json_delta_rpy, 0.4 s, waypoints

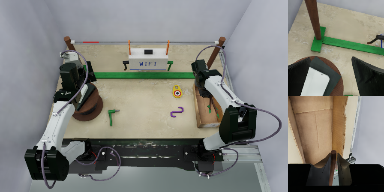R 286 -351 130, 29 -50 -82, 2 -85 53, 11. L 350 311 236, 92 11 -39, 15 -99 8, 88. Camera -171 11 957, 48 -1 -88, 0 -100 1

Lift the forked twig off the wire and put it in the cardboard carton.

{"right": {"position": {"x": -5.2, "y": -6.1, "z": -38.2}, "rotation": {"roll": -1.4, "pitch": 0.7, "yaw": -2.1}, "grip": 0.00}, "left": {"position": {"x": 0.1, "y": 0.0, "z": 0.2}}}
